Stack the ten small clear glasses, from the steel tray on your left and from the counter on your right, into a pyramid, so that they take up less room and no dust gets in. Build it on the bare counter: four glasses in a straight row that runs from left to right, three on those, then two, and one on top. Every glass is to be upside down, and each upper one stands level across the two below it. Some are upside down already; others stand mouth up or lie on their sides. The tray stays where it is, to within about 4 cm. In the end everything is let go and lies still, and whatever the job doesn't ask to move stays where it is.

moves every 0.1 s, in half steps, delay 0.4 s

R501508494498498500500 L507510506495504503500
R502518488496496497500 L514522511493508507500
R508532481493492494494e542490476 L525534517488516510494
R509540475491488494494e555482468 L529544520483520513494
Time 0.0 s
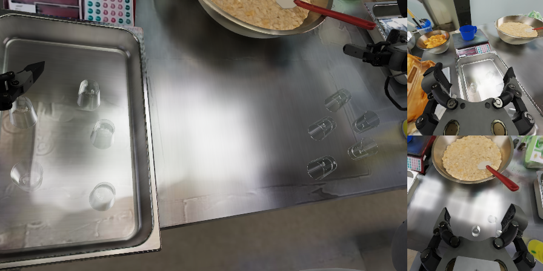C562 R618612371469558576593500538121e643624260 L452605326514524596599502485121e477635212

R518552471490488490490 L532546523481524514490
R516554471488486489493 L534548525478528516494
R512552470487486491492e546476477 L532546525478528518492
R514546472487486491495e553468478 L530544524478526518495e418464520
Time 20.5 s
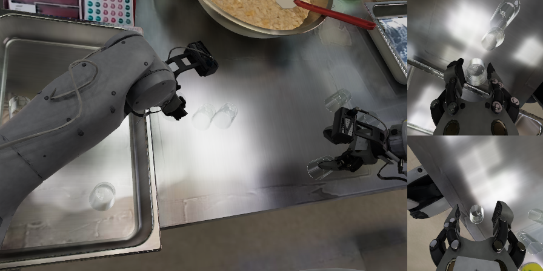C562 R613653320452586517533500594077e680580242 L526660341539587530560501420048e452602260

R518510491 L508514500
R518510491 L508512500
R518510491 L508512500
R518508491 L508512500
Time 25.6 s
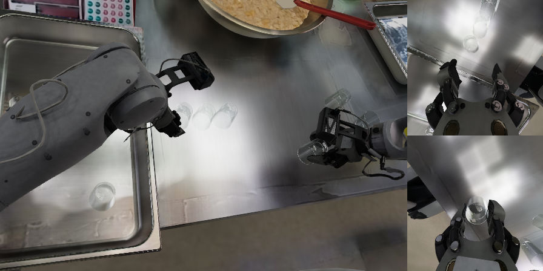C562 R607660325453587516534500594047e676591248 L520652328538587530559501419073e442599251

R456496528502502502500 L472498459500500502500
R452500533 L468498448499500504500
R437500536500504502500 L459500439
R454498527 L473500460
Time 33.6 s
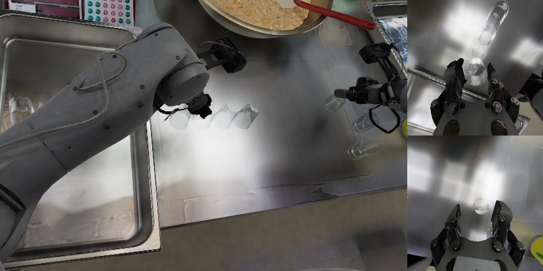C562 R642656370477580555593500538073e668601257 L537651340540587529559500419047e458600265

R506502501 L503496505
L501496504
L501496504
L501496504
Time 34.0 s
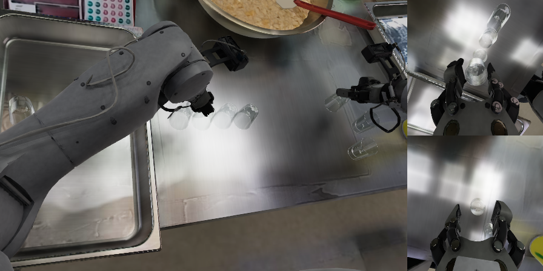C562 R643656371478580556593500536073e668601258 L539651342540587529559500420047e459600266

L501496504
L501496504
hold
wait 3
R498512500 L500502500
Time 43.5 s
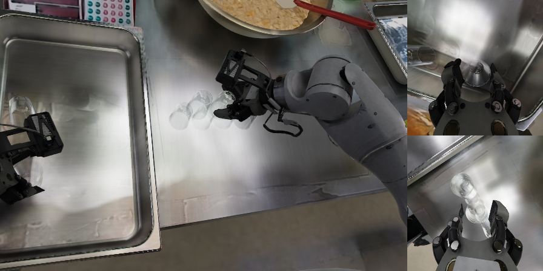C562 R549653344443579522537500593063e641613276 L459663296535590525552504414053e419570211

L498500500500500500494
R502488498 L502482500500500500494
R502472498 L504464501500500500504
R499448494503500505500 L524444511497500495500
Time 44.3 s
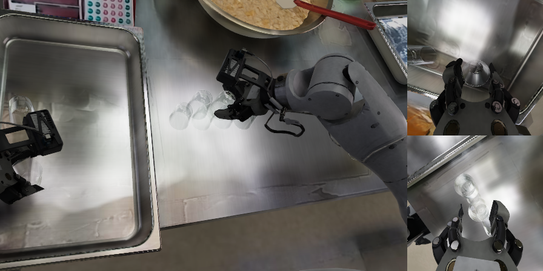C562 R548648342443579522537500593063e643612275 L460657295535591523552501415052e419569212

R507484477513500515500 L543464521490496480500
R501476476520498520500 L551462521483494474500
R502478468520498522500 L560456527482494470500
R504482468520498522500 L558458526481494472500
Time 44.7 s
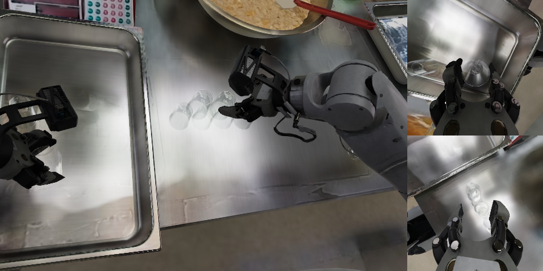C562 R548640338434569529536495593063e649612270 L471647298547586517554487417052e420573216

R504484468520498524506 L556462526479492471500
R504486468518498524506 L556464524480494469500e517538538
R504486468518498522505 L552466523482494470500e517538536
R502486470520498522500 L555466521482492470500
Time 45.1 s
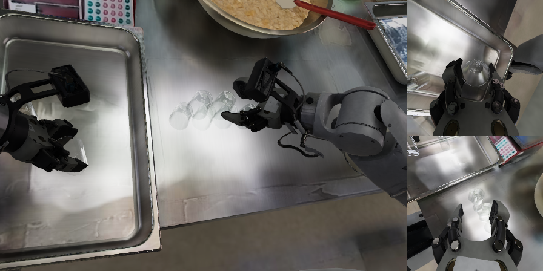C562 R547633333423552538536486592063e656613261 L482640302563577507553464423052e421578223

R502488470520500522500 L555468519479492471500
R502490468518500522500 L555466519480494469500
R501486467518498522500 L555466519480494469500
R501486467520498522500 L553468519479494471500
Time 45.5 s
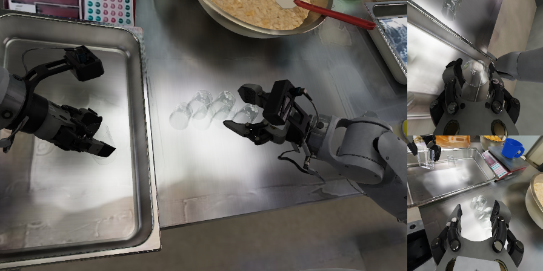C562 R546628328415530543537479590069e662614252 L493633305578562500546442433052e424585230

R500486469520498524500 L555466519479494471500
R500488469518498524500 L557466520480494469500
R498488469518498522500 L560466518480494469500
R495486466518498524500e485524472 L562468519478492469500e520518524
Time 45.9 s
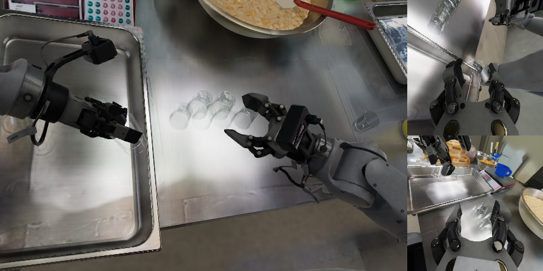C562 R546623322411508545541471586069e664614245 L505627309590544496535424446052e428590236

R492484468518498524500e481528474 L564468517479494471500e520518522
R493484474514500521500 L558472514482496476500
R496488481511500515500 L545474511488496481500
R493492486506498509500 L536484505491496486500
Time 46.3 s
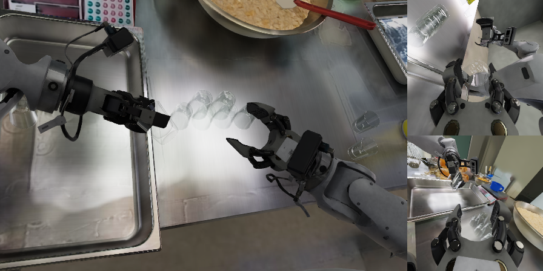C562 R545619315411485542545466583069e664617240 L517620313597522496519410460052e432595241

R490492490505500507500 L532486502494498491500
R489490492505500507500 L531488500495500493500
R489492492503500505500 L526488501495500493500
R493494494504500503500 L520490500497500493500
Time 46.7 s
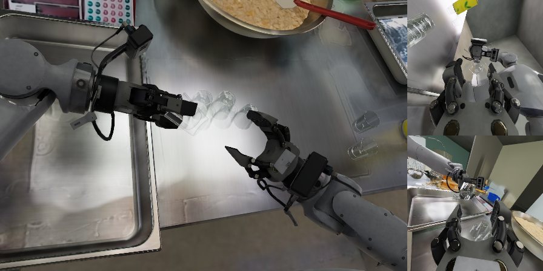C562 R544616310413471540548464580069e661620237 L526615315600509498508405470052e436598244

R493494494 L516492499497500493500
R495494497501500504500 L516492499
R495494497 L516492499497498495500
R495496497504500503500 L516492499
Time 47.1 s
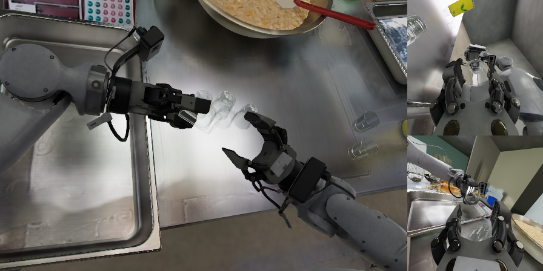C562 R542614309414467539550463578069e659622237 L531614315600505498504404473052e437600245

R495496497 L513494498
L508494500
L504496501
L502496500
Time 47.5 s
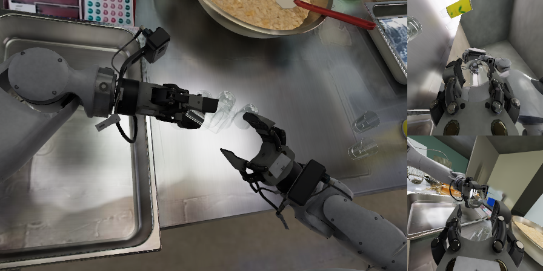C562 R541613308415464538550463578069e658623236 L534613315600502499502403475052e438601245

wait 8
R493498505
R483498511500498502500
R476498516
R472496519
R472494519
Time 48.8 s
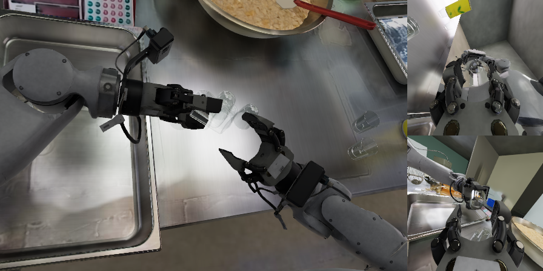C562 R540612308415464538551462578069e656624237 L534612315600502499501403475052e438601245

R474496517
R479498512502500502496
R484498509
R490498508500500500492
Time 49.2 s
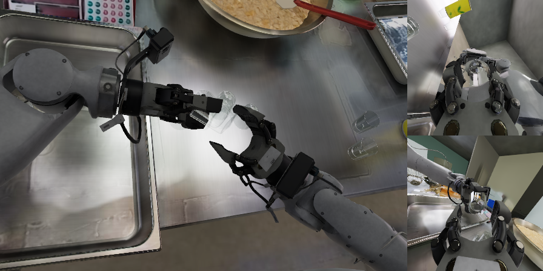C562 R535611312415463537550463578069e652627240 L534612315600502499501403475052e438601245

R493500505500500500494
R498502502500500500488
R500502502498500500488
R500502502500500500488
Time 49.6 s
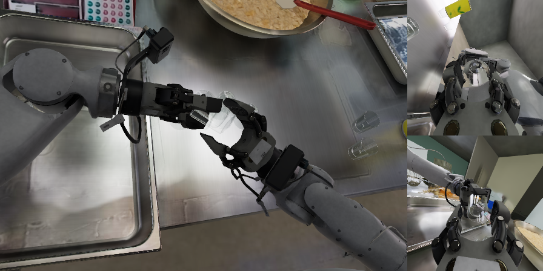C562 R532611313415462537551463578064e649629242 L534612315600502499501403475052e438601245

R500500500500498500488
R500500500500500500488
R500502498500500500488
R500502498500500500494
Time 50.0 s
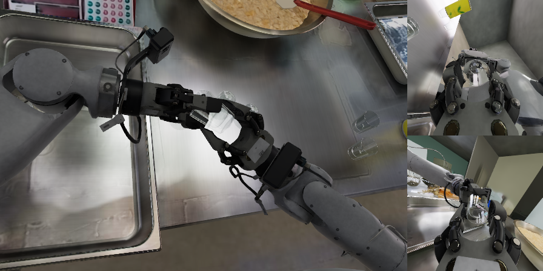C562 R531611314415462537551463578049e648629242 L534612315600502499501403475052e438601245

R500504498500500500494
R500504498498500500494 L500502500498500498520
R500504498498500500504 L500502500498500498520
L500504500500500500514
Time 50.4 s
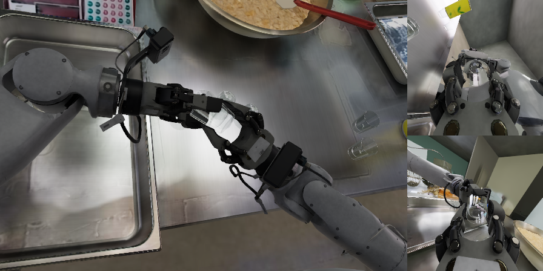C562 R531611314415462537551463578046e648629242 L534612315600502499501403475052e438601245

hold
hold
hold
hold
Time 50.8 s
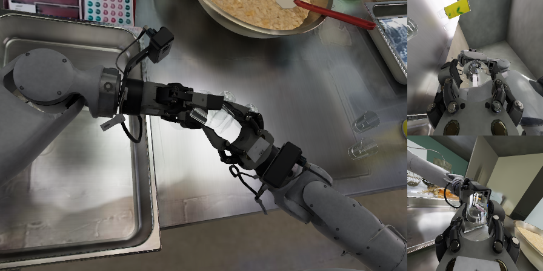C562 R531611314415462537551463578046e648629242 L535612315600501499500403475071e438601245

R516502491 L481502502
R532504482 L463500503
R547514489497500493500 L441502510503502507500
R554520497493502486500 L428506512506504511500
R538516502494502489500 L449500512505502507500
R530518512489502483500 L451508512509504516500
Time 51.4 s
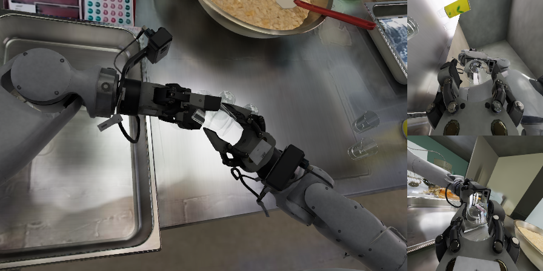C562 R534611312415462537550464578046e651627241 L531612315600501498500403475071e438600245

R531524527481504474500 L439520510513510525500
R525512519488504481500 L452512513511506518500
R523510519489504482500 L457514510510506520506
R525520528481504474500 L447524508515512528506
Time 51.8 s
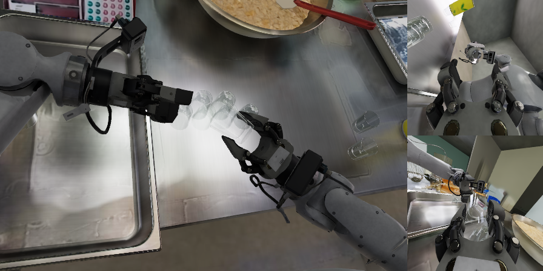C562 R542615312413473540548465580046e659621238 L520614316599510494508405471071e436597246

R530516533480504469500 L436522513518512530505
R530510535482504470500 L440522512516512532500e494456519
R528512534482504470500 L445522511516512532500e492448519
R528510534482504470500 L440524512518512534500
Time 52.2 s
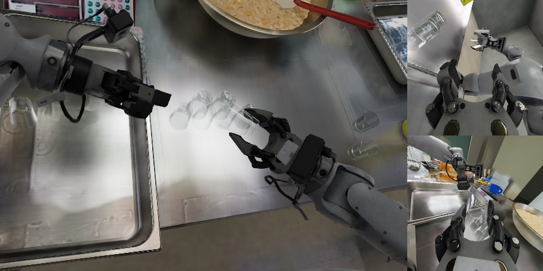C562 R547620317411494545544468584046e665616239 L509619318596528489521411461076e435592248

R526508534482504470500 L443524511518512532500
R523506535482506470500 L443524509516512532500
R523506535481506472500 L443524509516512534500
R520506533481504474500 L443524509516512534500
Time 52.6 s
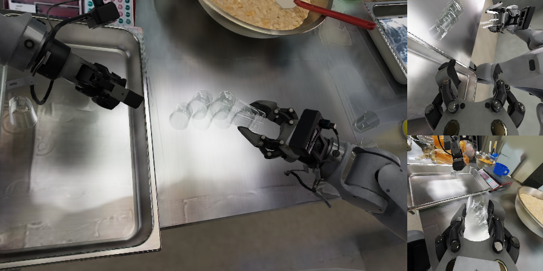C562 R553625323414522546540474588046e668610244 L498624320586550486536423447077e434584252

R521510535481504472500 L445522509516512532500
R519508537481504472500 L447524510516512530500
R517508536481504472500 L447524510516514530500e494464499
R515510536481504472500 L447524508516514532500e494462499
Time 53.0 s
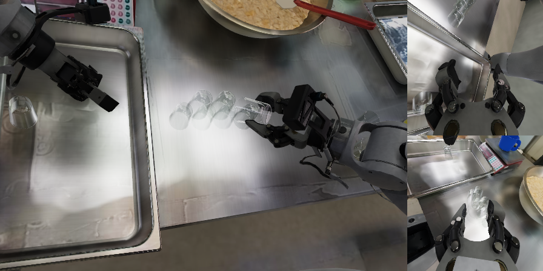C562 R558629328423548543538480590046e666608251 L486630322570570486547440435077e434576254

R515512536479504471500 L442524506518512534500
R513514535479506473500 L445524509518512530500
R511516537479506473500 L445528509516514530500
R509522535479504471500 L443530507514514531500
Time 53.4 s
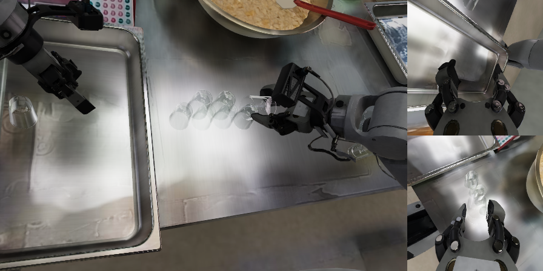C562 R563634334438570535537486592046e660608262 L475635324551586489551460424077e433572254

R505524534481504474500 L443530507514512529500e492486490
R500526529482502476500e462460556 L450530506513510525500e492486488
R500520520487502483500e477454544 L461522502509508518500
R502514519493502486500 L473520503506506511500
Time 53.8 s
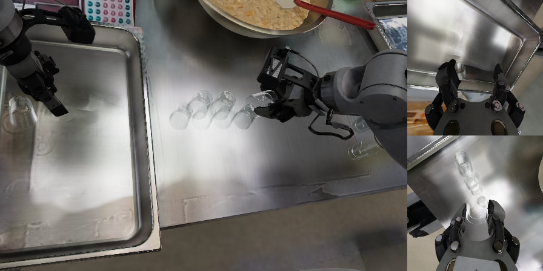C562 R567639340456587524538494592046e651605273 L463641326528596497550482416077e431569252

R495516513494502491500 L475520501506504509500
R491518506495502493500 L480520498505502507500
R493514505497500493500e494468519 L484516499503502505500
R495510505497500495500e500460520 L487514502501502504500
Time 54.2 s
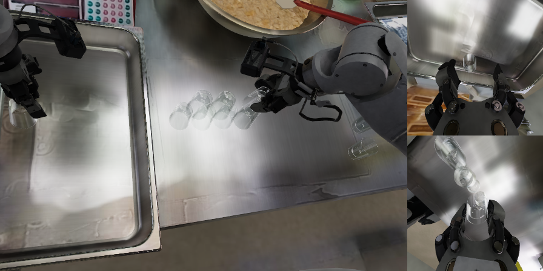C562 R568645344469594515539498592046e645600282 L455646328515599503547496412077e430568251

R506506511499502494500 L489512502501502504500
R504506509499502494500 L489512502
R497508505497502495500 L490512500501500504500
R495506505497502495500e495468515 L490510500503500505500
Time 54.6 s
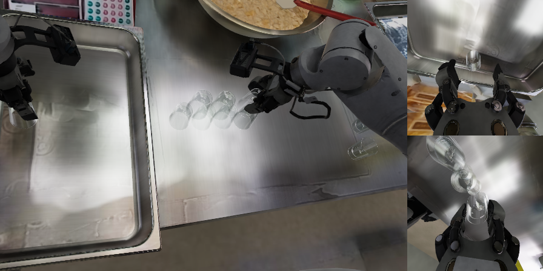C562 R566649344473595512539500592046e642597285 L451650328510599505545501411077e430569250

R497504505e501460515 L496508499
R506498509 L496504497e500490502
R507496507 Le502488502
R503496505
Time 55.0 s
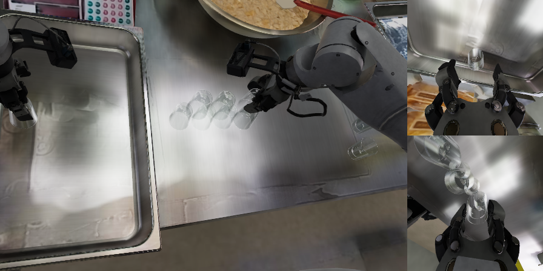C562 R565651344475596509540502591046e641594287 L449651329507600507544503410077e430570250

R501496504
R502498502
R502498502
R502498502
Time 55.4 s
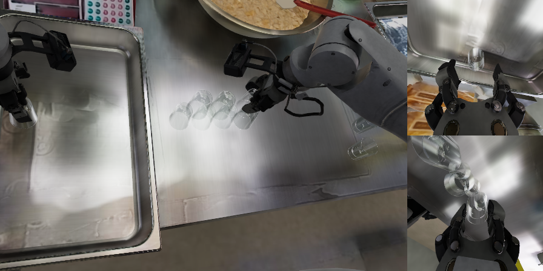C562 R566651345476597510540500592046e641591288 L448652328507600507544503410077e430569250

R502498502
R502498502
R502498502
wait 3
R498502500 L500512500
R494506499 L498522500
R491510496 L496536497
R489512494500498498500e496480507 L496542497
R491514494e498476508 L496542497
R498508500 L496538497
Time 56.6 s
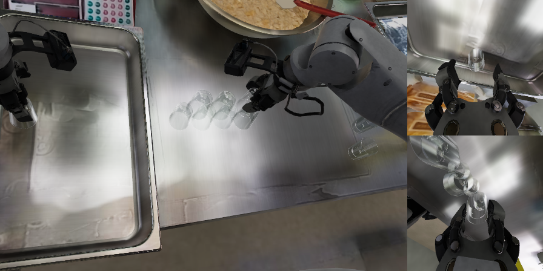C562 R566651346476597511541500591046e641590289 L449654329507599508544504410077e430569250

R498506502 L496530497498500502494
R498506500 L496524497498500502494
R498504500e501484504 L498516498500502502488
R498504498e501480504 L498512498500502500488
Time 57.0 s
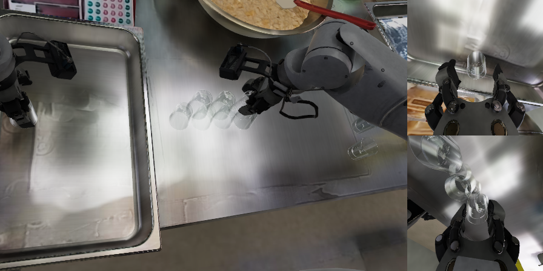C562 R565653345477597511540499592046e640588289 L448661329507599508544504410077e431572251

R504500503500500498518 L500508498498500500488
R502502500500500500518 L498504498498500502488
R500502500500500500513 L500502498500500500488
L500502498500500500488
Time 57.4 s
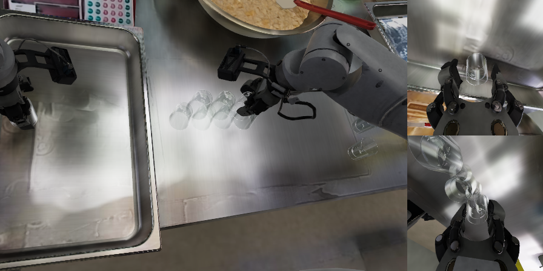C562 R564654345477597511540499592046e640587290 L448664329507599507544504410064e431573252

L498502498500500500488
L498502500500500502488
L498502500500500502488
L498502498500500500494
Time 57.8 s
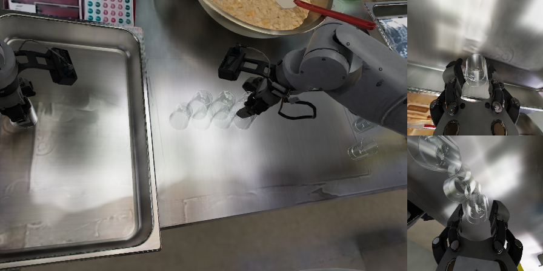C562 R564654345477597511540499592063e640586290 L448664329507600507544503410047e431573252

L498502498500502500494
R502486498 L500486498500502502494
R505470497 L504468499498500502504
R524452501502502502500 L531450508
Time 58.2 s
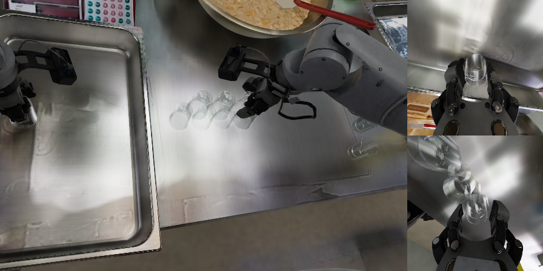C562 R564654345477597511540499592063e641585290 L448664328507599507544503410044e431573252

R544446503502506502500 L553444513
R560460508504510503506e549466479 L571452514502500498500
R562476508505512503506e550470476 L571464514
R570486508504514501500 L567470510500500498500
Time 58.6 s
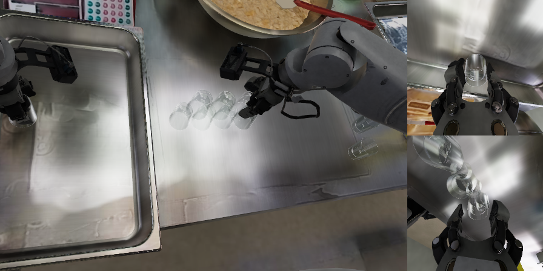C562 R566649344477597510540500592063e643583289 L449659328506600506545502411044e431571252

R568490508504516503509 L569470512
R565492509503516505509 L569472512502498498500
R564494507503516505506 L571474512
R564500507504518503500 L569476510500500498500
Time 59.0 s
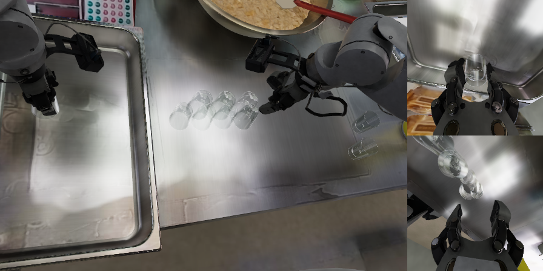C562 R578644345477596514547498588069e652579285 L463651330507600506546502411044e433569255

R566502505505518503500 L573476513500498498500
R566502505505518505500 L571476512
R566504505503518505500 L573478511500498498500
R566504505503518505500 L571478511
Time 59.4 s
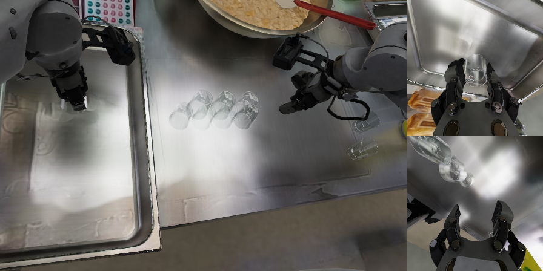C562 R590643347476595519557497582077e660578278 L477646332508599507548502412044e437567260

R564504505503518505500 L571478511502498498500e533480529
R566506505503520505500 L571478512e535476530
R566508507503520505500 L569480512500500498500
R566508505504520503500 L569480512500498498500
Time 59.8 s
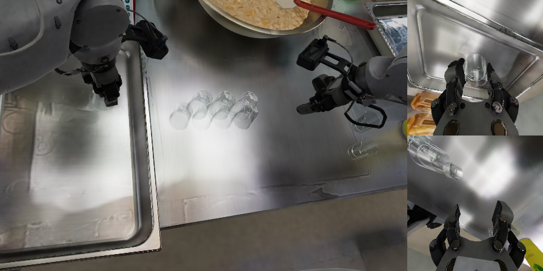C562 R603643348476594525566497575077e667578271 L491642334509599507550501413044e443566266

R566508505505520503500 L569480512
R566508505505518505500 L573478511500498498500
R566508505503518505500 L571480511500496498500
R568508506504520503500 L571480512e550478525
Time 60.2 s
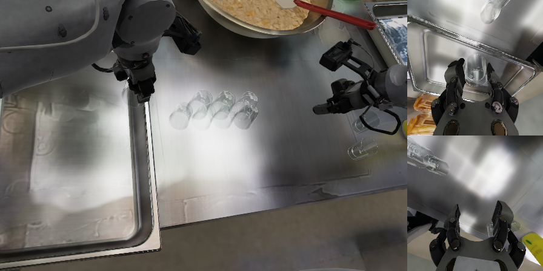C562 R615645350477592531576497565077e672578264 L505639336511599508552501415044e450563271

R568508508504520503500 L573482511500498498500e552476525
R566510505503518505500 L569482514
R566510505503518505500 L569486512502498498500
R569512504504518503500 L571486511502496498500
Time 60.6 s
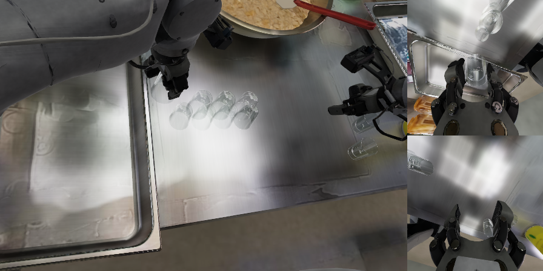C562 R628646351479591537584497555077e675577258 L520635338512599508554500416044e459562276

R566512505504518503500 L573486511
R567514503502516502500 L573490511500498498500
R565516503502516502500 L571494511e567490512
R558514504502514502500 L564498507498498498500e564490509
